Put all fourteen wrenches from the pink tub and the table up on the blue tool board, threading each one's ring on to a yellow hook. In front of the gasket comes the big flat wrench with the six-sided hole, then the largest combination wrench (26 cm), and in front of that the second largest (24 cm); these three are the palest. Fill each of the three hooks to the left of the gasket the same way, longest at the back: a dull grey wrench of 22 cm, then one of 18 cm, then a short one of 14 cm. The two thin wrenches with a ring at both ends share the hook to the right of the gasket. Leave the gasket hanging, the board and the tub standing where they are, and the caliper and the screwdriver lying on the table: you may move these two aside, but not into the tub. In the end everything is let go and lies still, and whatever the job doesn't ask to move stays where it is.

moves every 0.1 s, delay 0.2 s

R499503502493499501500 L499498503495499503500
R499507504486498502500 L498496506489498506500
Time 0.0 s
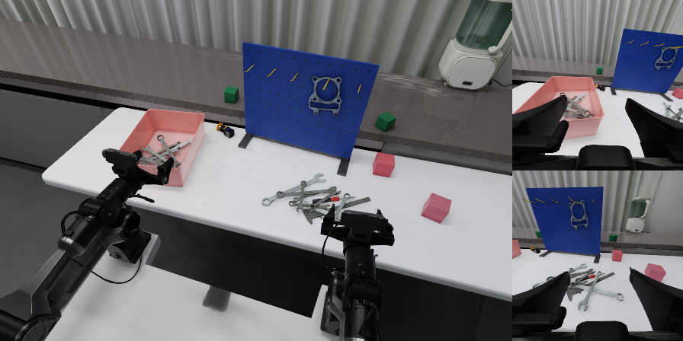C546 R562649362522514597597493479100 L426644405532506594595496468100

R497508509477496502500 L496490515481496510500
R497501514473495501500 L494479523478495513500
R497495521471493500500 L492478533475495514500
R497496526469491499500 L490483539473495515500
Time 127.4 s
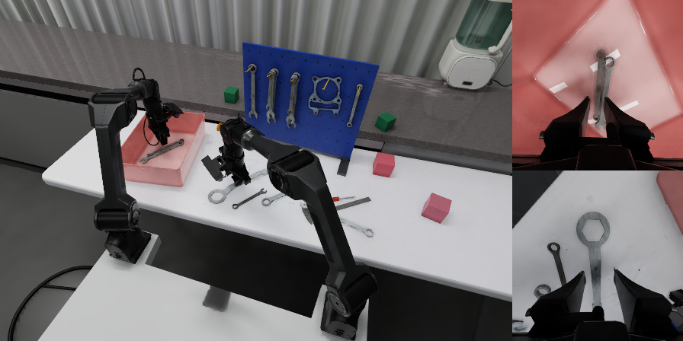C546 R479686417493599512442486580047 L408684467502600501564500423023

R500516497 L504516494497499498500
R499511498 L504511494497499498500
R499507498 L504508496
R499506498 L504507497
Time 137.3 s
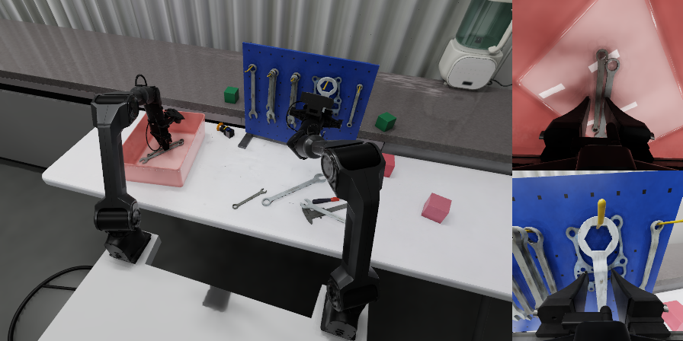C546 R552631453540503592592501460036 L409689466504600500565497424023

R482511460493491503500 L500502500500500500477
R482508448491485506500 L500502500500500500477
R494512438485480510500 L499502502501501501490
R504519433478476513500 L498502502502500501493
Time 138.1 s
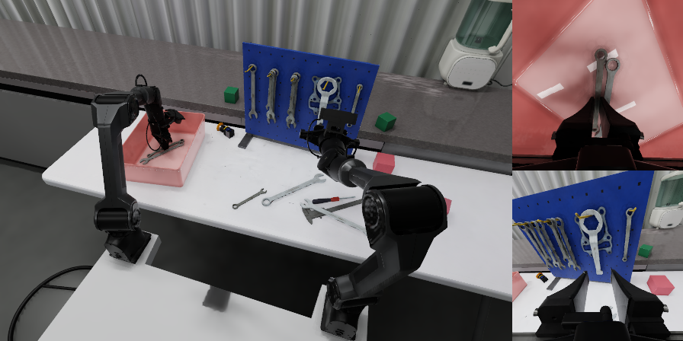C546 R554633419510532594599509487036 L410689465505600498565496424008

R541538436458507505500 L516444495507499500493
R541536438456512503500 L518428500514497500493
R531527452463512503500 L527418492519496499493
R519522464471511505500 L535418480519496498493
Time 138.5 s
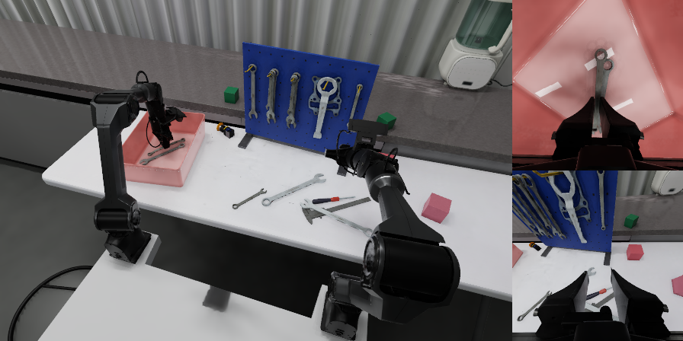C546 R568640396512565575598503481036 L413680463504600499565497424008

R507518481482507506500 L550432465515500498493
R500517492489504506500 L561447458512503497493
R496516499493502506500 L568465453508507497493
R495515501494501507500 L569477450506510497493
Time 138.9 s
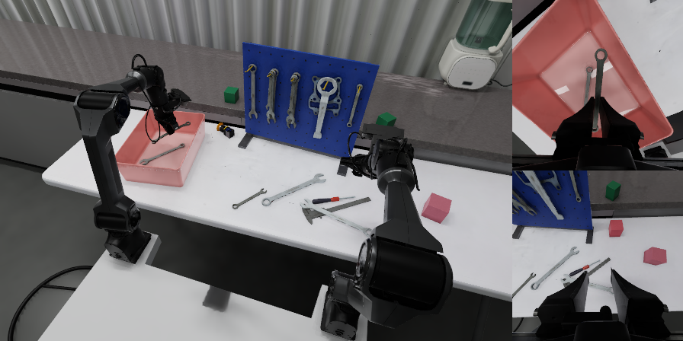C546 R574641387519578559596497473036 L428660452506599512565505424008

R495515502494501507500 L570487450504512497493
R494515502494501507500 L570493451504513497493
R494514502495501506500 L571499453503514498493
R496511501496500504500 L572503454502514498493
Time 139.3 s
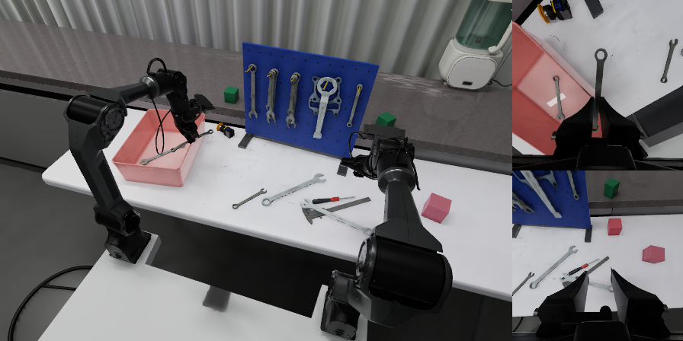C546 R574642387519580557596498472036 L451657433509599510554504416008

R497506501498500502500 L572508454501514498493
R498503501 L572513454500513499493
L572519454500512500493
L572521454500511500493
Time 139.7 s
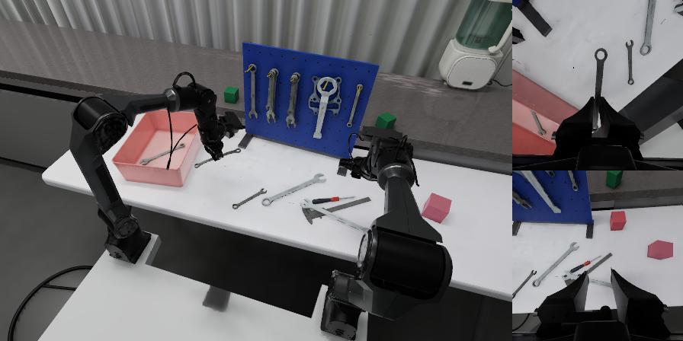C546 R573645387516582555596500472036 L473662415510599505538501408008

L572525456500509499493
L571528457500508499493
L566533462501505499493
L562535466501503498493
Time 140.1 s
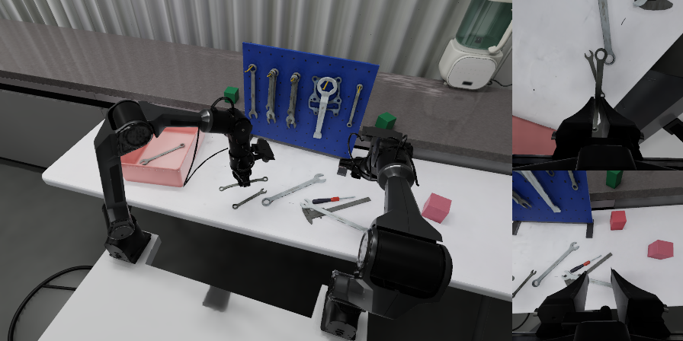C546 R573645387516582555596500472036 L494674398504600500526499403008

L545532477502501498493
L530527487502500497493
L517515496502500497493
L512505501502500496493
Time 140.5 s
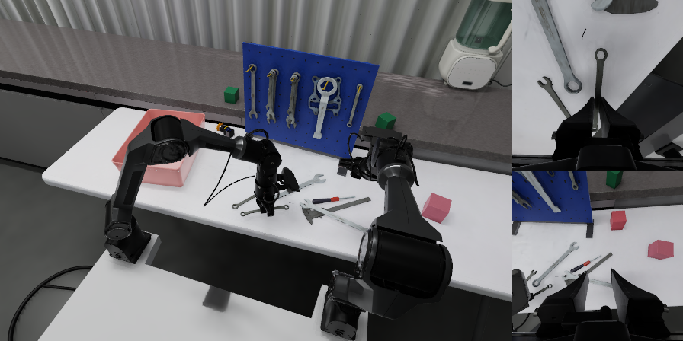C546 R573645387516582555596500472036 L507690388500600498523498403008

L509501502502500497493
L510500502502500497493
L510500502502500497493
L509500502502500497493
L509500502502500497493
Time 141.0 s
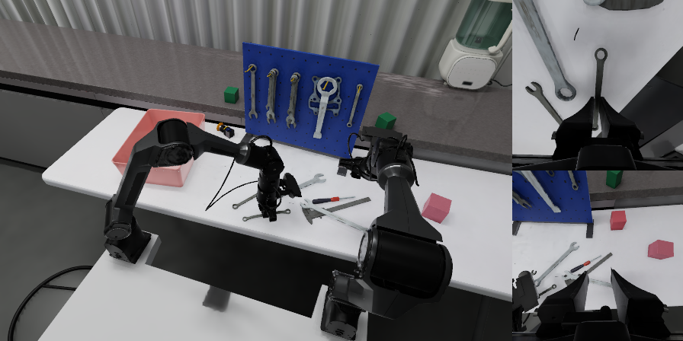C546 R573645387516582555596500472036 L507691388500600498523498403008

L509500502502500497493
L509500502502500497493
L509500502502500497493
L509500502502500497493
L509500502502500497493
L508500502502500497493
L509500502502500497493
L509500502502500497493
L508500502502500497516
L508500502502500497516
L508500501502500497512
L500500500500500500500
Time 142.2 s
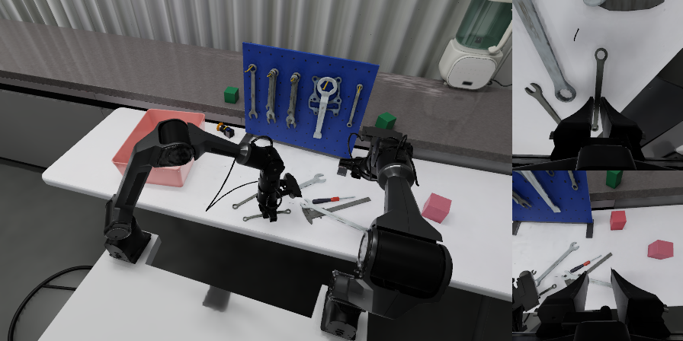C546 R573645387516582555596500472036 L508692387500600498523498403021

L500500500
hold
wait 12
L494494505500501499540
L487488510501501499540
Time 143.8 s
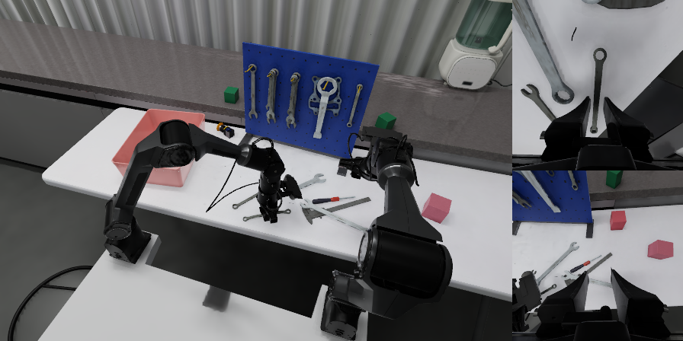C546 R573645387516582555596500472036 L508692387500600498523498403022

L480483514501500499534
L477478519501499499515
L472470525501499497505
L469463528502499496500
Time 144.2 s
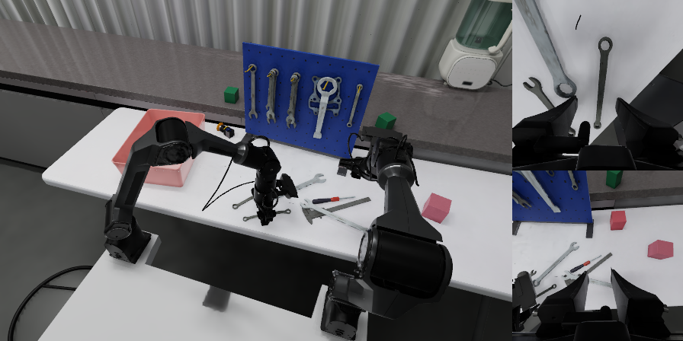C546 R573645387516582555596500472036 L502691390498600497524498403070

L458456536503497495500
L449453542504494494500
L441452548505492494500
L438453550506491494500
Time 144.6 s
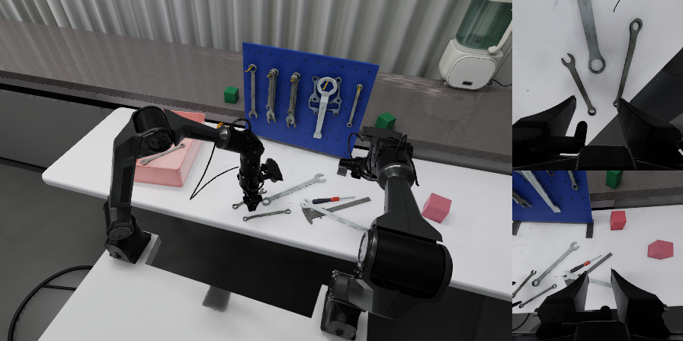C546 R573645387516582555596500472036 L490681400502600499527498404070

L437455551508489494500
L436457551509488494500
L435461552510487495500
L434463552511487496500
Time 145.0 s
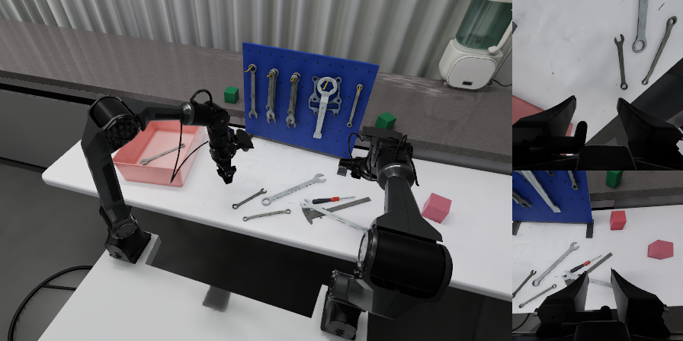C546 R573645387516582555596500472036 L469668417509599506541502409070

L433468553511487497500
L432470554510487499500
L432474556510488500500
L432476558510489501500
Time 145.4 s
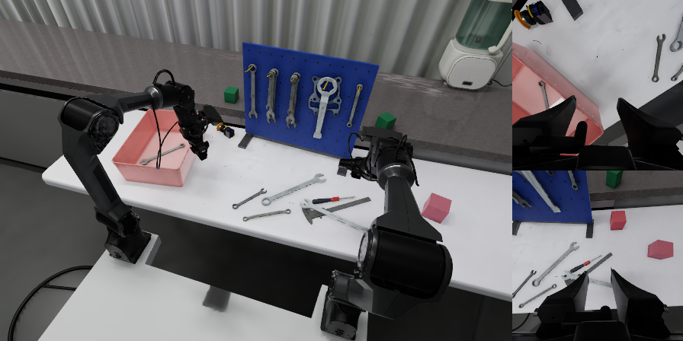C546 R573645387516582555596500472036 L446659433510598515556507417070

L432488558507491503500
L431497558504492504500
L440517550499497505500
L449532542494500505500
